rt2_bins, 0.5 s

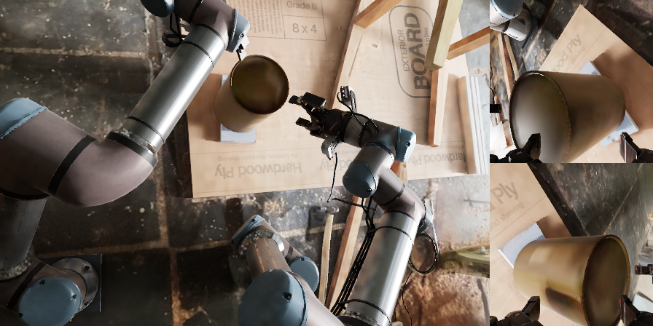R 463 -300 282, 47 56 -69, 45 52 73, 88. L 613 -121 278, -41 -49 -77, 50 59 -64, 87. Camera 189 101 1136, 14 -28 -95, -4 -96 28

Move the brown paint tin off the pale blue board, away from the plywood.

0 140 141 117 128 128 128 0 117 115 117 128 128 128 1
